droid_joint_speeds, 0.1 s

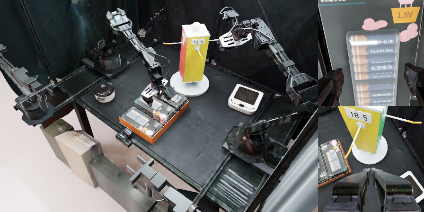R joints -26 -31 14 1 70 0, 131 -187 355, 23 55 -80, 92 -40 -1, 0. L joints -15 29 -13 0 74 -14, -122 0 101, 0 0 -100, -100 -1 0, 55. Camera -758 -557 963, 53 44 -73, 64 -77 0

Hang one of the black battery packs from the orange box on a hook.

[0.00, 0.00, 0.00, 0.00, 0.00, 0.00, 1.00, 0.00, 0.02, 0.05, 0.00, -0.07, 0.00, 0.00]
